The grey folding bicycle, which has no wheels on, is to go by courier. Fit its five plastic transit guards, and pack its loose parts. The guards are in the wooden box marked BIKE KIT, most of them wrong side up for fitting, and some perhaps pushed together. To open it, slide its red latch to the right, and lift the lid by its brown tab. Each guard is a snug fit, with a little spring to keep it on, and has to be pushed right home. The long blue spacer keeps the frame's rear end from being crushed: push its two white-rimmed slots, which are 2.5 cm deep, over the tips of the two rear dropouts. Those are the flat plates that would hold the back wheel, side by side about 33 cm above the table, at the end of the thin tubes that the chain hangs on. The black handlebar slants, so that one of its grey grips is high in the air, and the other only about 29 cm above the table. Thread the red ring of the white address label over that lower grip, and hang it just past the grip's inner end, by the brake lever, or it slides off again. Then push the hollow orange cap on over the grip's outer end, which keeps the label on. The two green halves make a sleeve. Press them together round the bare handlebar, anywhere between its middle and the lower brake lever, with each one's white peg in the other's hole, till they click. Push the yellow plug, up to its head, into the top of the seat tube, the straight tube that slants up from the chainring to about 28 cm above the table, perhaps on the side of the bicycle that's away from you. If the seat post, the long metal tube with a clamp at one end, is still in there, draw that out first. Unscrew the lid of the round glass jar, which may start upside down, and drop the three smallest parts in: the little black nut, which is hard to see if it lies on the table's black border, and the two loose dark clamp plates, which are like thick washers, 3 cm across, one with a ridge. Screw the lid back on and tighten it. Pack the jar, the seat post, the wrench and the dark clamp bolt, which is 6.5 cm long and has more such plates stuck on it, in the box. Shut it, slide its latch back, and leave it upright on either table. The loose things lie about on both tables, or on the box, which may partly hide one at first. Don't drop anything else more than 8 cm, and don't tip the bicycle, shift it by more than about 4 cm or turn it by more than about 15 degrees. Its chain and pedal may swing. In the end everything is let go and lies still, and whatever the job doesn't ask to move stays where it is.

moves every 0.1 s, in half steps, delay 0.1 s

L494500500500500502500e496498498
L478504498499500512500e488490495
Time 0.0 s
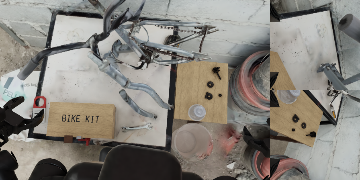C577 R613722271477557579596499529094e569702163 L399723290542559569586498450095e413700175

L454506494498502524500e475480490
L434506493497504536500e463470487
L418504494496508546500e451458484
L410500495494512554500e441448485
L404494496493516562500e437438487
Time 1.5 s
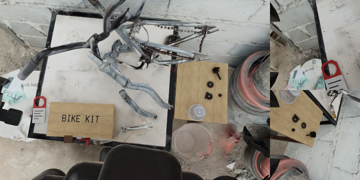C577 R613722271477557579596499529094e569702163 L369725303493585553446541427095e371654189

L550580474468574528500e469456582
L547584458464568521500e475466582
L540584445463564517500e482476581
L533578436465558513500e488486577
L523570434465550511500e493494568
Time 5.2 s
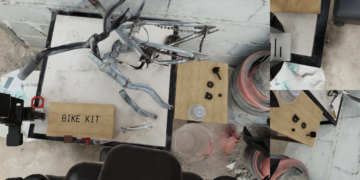C577 R613722271477557579596499529094e569702163 L383756276500600500400500499058e364646223

L500484504
L500492504
L500496502
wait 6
L500498502e500500498
L493490508504498496490e499498488
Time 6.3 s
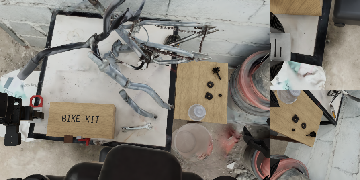C577 R613722271477557579596499529094e569702163 L383754277500600501400500499058e364646220

L487478513511492491490e498496470
L478468518515488487490e500496452
L478460524521486484490e503502440
L478452526526482480490e506508428
L482446525530480474490e512520419
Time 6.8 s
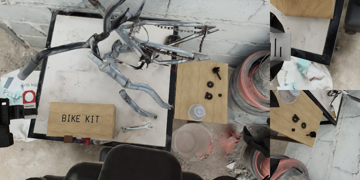C577 R613722271477557579596499529094e569702163 L379745282513598517402515489058e366647208

L490444523534482471490e519534413
L498442520537482465490e527550414
L510442521539482461490e536568419
L520444522541484457490e546584427
L532444521544486453490e553596438
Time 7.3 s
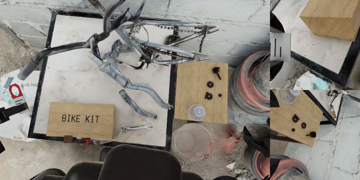C577 R613722271477557579596499529094e569702163 L380730287538577552415551486058e374661188

L540444521546488453490e562604453
L548444524548492454490e569608469
L556444524548496452490e573608488
L560444525546498453490e574604502
L558444523541498457490e573596514
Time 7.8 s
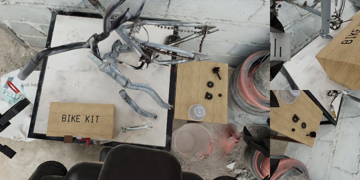C577 R613722271477557579596499529094e569702163 L393716292557527577446583511058e390685180

L555446520539502461490e568584523
L551450518537504467490e560570529
L541460515530502472490e552554526
L529470510522502480490e538538523
L517482507511502489490e521522516
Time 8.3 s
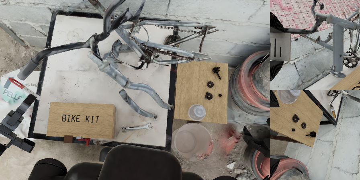C577 R613722271477557579596499529094e569702163 L404704295561488578470588537058e404702184

L508492505504502496490e507508509
L504498502
hold
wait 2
L508494507
L511488513
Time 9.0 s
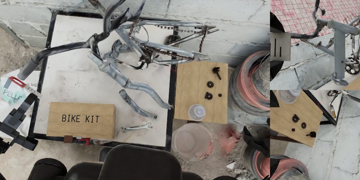C577 R613722271477557579596499529094e569702163 L406703296561486578472588538058e406704186

L517486517
L521488518
L523488516e494496496
L521488514e491492493
L521496512
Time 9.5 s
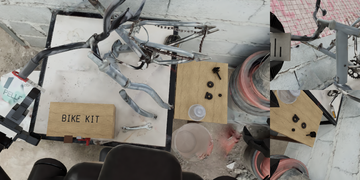C577 R613722271477557579596499529094e569702163 L410700301561485578472588539058e407705188

L521492514
L521490516
L521488516
L521488516e494496500
L519488516e490494497
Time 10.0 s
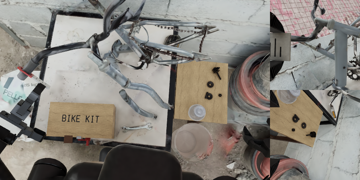C577 R613722271477557579596499529094e569702163 L415697305561484578472588539058e407706189

L513500507
L513498507
L515494511
L513492509
L511492509e490492497
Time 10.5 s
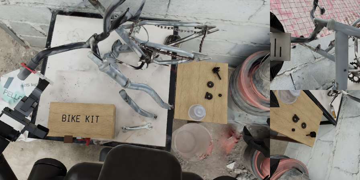C577 R613722271477557579596499529094e569702163 L418696307561485578472588539058e406705189

L511494509e488492495
L513498507
L510498505
L510496505
L509496507
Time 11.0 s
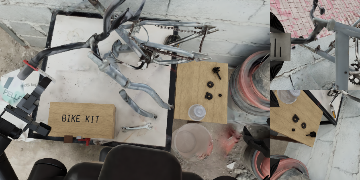C577 R613722271477557579596499529094e569702163 L421695309561485578472588538058e405705189

L509494507e490494499
L508494507e488492497
L510500505
L508500505
L508498505
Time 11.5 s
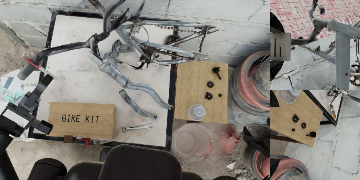C577 R613722271477557579596499529094e569702163 L422694311561485578472588539058e404704189

L508496505
L508494505
L506496504e490492497
L504500504e488492495
L506508500
